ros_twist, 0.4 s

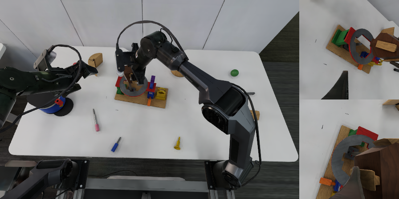R 378 69 245, 22 38 -90, 94 16 30, 65. L 289 223 316, 56 -40 -72, 26 -75 61, 95. Camera -12 3 765, 44 -2 -90, 0 -100 2

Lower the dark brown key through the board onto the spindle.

right_twist: {linear: {x: 0.028, y: 0.008, z: -0.023}, angular: {x: 0.17, y: 0.27, z: -0.29}}
right_gripper: {position: 0.024}
left_twist: {linear: {x: 0.000, y: 0.000, z: 0.000}, angular: {x: 0.00, y: 0.00, z: 0.00}}
left_gripper: {position: 0.095}
